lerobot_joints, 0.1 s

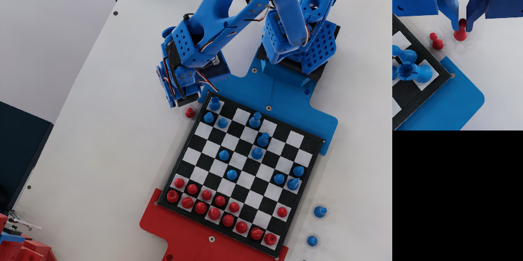R joints 48 19 36 34 95, 127 -126 35, 3 0 -100, -73 -68 -2, 4. Camera 335 -12 725, -24 -10 -97, -40 92 0
{"j1.pos": 47.8, "j2.pos": 19.2, "j3.pos": 36.4, "j4.pos": 34.4, "j5.pos": 94.9, "grip.pos": 5}

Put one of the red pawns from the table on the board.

{"j1.pos": 47.7, "j2.pos": 14.0, "j3.pos": 37.2, "j4.pos": 38.3, "j5.pos": 94.7, "grip.pos": 0}
